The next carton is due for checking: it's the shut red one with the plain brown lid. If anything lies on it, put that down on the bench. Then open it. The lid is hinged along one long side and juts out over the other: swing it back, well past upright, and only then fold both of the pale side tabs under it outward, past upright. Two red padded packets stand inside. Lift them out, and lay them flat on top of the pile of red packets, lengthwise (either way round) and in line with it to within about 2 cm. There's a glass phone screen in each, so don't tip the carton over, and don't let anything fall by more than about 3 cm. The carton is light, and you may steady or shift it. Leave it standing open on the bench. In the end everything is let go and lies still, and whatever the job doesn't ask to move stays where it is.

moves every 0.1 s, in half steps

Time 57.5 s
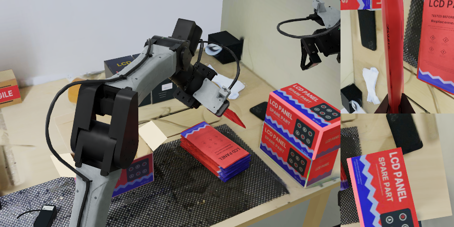C536 R587625464486588545595499532098 L523647461549576542441565453007

L503502497
L503502497
L503502497
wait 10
L504516495501504498500
L507534488503506499500
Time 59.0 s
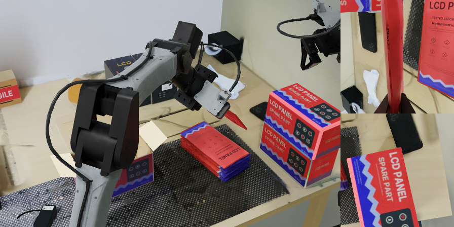C536 R587625464486588545595499532098 L524651461550576542440565453007

L504556484
L500558487
L498556495500502500500
L495560496497500501500
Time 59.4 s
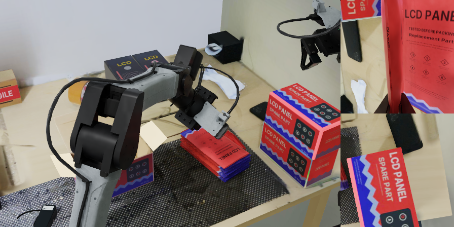C536 R587625464486588545595499532098 L525664459551576540439565454007

L496536499
L497542497495500502500
L497550501
L497544501
